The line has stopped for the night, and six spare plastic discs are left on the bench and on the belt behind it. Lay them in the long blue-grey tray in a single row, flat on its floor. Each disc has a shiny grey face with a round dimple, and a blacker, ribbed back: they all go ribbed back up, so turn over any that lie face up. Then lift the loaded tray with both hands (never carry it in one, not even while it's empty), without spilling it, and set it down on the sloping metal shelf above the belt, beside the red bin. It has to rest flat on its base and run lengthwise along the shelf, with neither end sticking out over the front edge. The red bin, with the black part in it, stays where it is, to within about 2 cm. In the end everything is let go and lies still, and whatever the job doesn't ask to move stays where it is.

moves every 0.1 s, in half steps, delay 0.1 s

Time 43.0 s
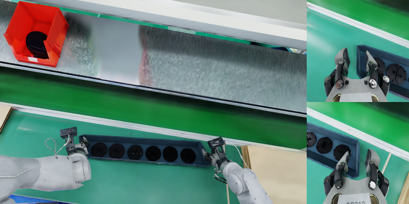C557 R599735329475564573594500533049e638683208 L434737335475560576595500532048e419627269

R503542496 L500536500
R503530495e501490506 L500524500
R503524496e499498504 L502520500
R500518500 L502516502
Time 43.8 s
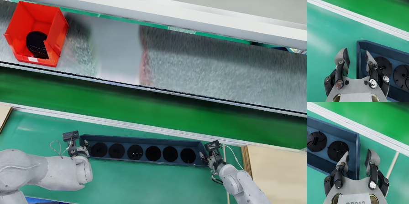C557 R599744328475565572594500533049e638677211 L434744334475561575595500532048e420634274

R502514500 L502512502
R502510500 L502510500
R502504500500502500460 L502504502500500500460
R500500502500502500460 L502500502500500500460
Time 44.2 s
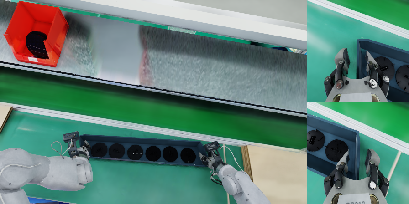C557 R600746328476565572595500532036e638676212 L434746334475561575595500532035e420635275

R498498502500500500464 L502500502500500500465
R498498500500498500484 L500500500500500500485
L496500499500500502495
L496500499500500502495
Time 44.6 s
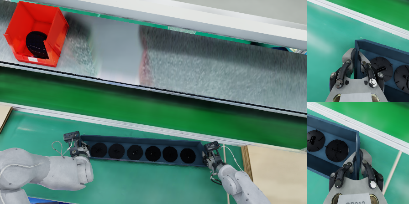C557 R599746328475565572594500533005e638676213 L435746335475561576595499532005e420635275

L496500499500500500495e492504498
L496500499e490504498
L496500499
hold
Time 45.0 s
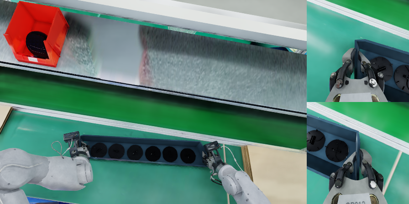C557 R599746328475565572594500533005e638679211 L435746335476561576595499531005e419634274

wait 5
R504462501504502499496 L498464502502500500495
R506426499506502499496 L499428504504500501495
R507392507512504502495 L503396515510500502495
R510378510514504503495e490548480 L507390518512500500496
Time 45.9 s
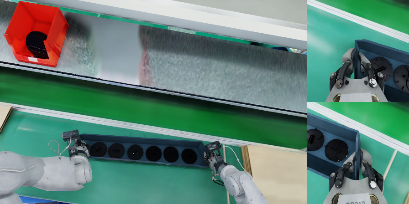C557 R600733327476564573595499532006e637690205 L436732335476559577595499531005e417626266

R516370509516504499495 L511386518512502500496e474446436
R519374506515504499495 L513384517510502500495e473450431
R524372505515504499495 L518380520513502498495
R527368507516504499495 L522376521515502499495
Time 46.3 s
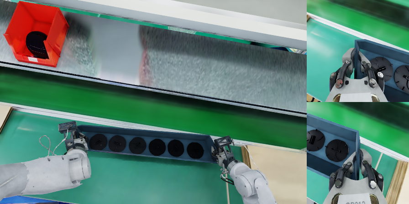C557 R603710327477559578595497530005e636692204 L439710338477554581596496529005e414616254

R527370506515504499496e507468506 L522376521515502499495
R527372506515504499496e509458506 L522376521513504498495
R527374506515504497496 L522374523513504498495
R528376504515504497496 L522372523515502499495
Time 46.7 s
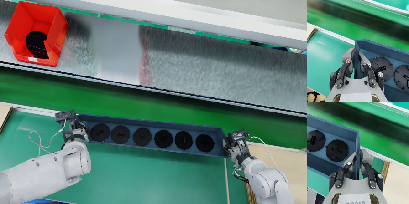C557 R607690327479553582596495528005e637687206 L443691341480550584596494527005e414609243

R530374504513506498496 L522370523516502501495e526464440
R530374504513506498496 L522368523516504501495e532464441
R528378504513504498496 L522370525516504501495
R525384505513504498496 L520376524514502501495
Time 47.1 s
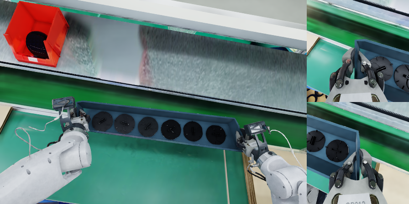C557 R612664328481547586596492525005e638675208 L448665345482543589597491524005e418604232

R525398515513504498496 L518390532512502500495
R524408523511504498496 L517402538512500500495
R522430535506502499496 L513424547508500500495e544486503
R519446547504502499496e489454535 L511438555508500502495e546488515
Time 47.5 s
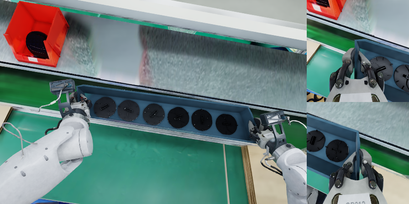C557 R615649332483543589597490524005e637665212 L451650351483539591597489522005e423602231

R517466558e487460542 L506458562
R513478566 L505470568
R515486568 L506476573
R516486571 L507474575
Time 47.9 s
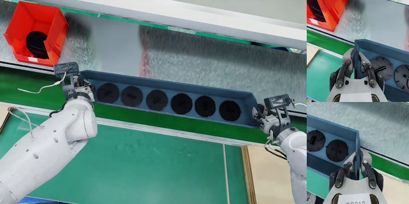C557 R616643345483542589597489524005e633656220 L453645364483538591597489523005e430602238

R516488571 L508476573
R516488571 L506476573
R517488569 L506476573
R517486569 L506476573
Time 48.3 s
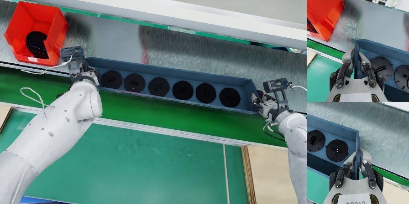C557 R618640359483542589597489524005e627648231 L455642378483538591597489523005e436605248

R514488570e461488570 L506476573
R515488568e456494575 L506476571
R510494541 L501482545
R509498535 L500488539e506524532
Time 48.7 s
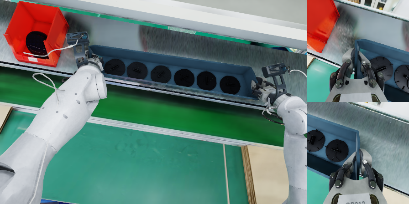C557 R620638371483542589597489523005e619645244 L457640390483538591597489523005e442610258

R511498539 L502488541
R510498541 L502490541
R511500525 L501490527
R511502518 L500490522
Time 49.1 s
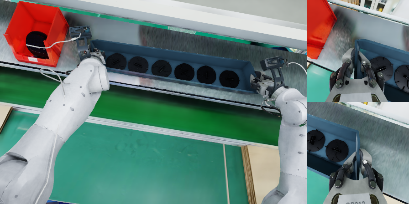C557 R621638378483542589597489523005e612644252 L457640397483537591597489523006e444614264

R509502518 L500492522
R509502518 L500492520
R507502516 L498492518
R507500514 L499490516
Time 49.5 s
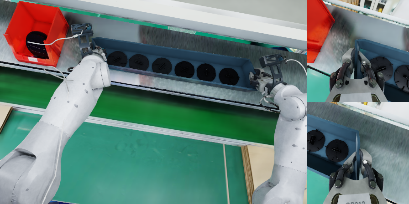C557 R621638382483542589597489523005e604645259 L458640401483537591597489523005e447618267

R508500512 L499492514
R508500512e459508533 L499490514
R508502512e473508521 L499490514
R507500507 L498492510
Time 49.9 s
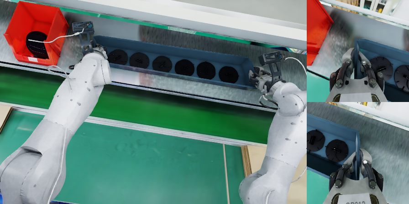C557 R621639384484542589597489523005e599646264 L458640403483537591597489523005e448620269

R507498504 L499492506
R505496503 L498492502
R505496503 L496490501
R505496503 L496492501
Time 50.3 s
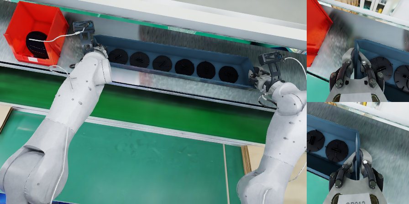C557 R622639384484541590597489522005e598646264 L458640404483537591597489523005e448621270

R504496503 L496490501
R504498503 L496492499
R504498503 L496494499
R504498503 L496494499
R504498503 L496496501
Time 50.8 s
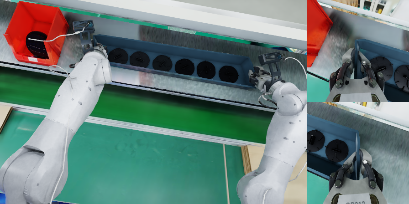C557 R622639384484541590597489523005e598646264 L458639404483537591597489522005e448620270

R504498503 L496496501
R504504499500500500496 L496500501
R504506499 L496504501
R504510499 L496506499
R502510498 L496508501
R502510498e549498467 L496506501
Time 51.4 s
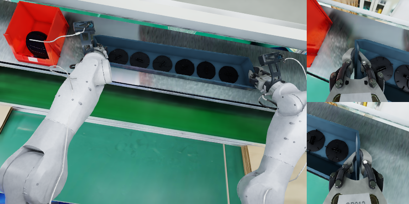C557 R622640384483541590597489523005e600646263 L458640404483537592597490522006e448620270

R502508498e545498468 L496506501
R501508496 L496508499
R500508498 L494508499
R500510498 L494508499
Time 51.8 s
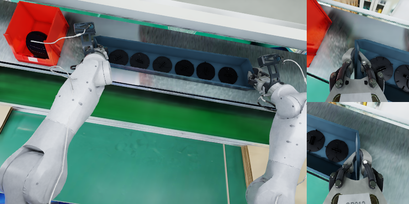C557 R622641384483540590597489523005e605646260 L459641404483536592597490522006e448620270

R500500500500500500496 L500500500
hold
R498500500 L502500500
hold
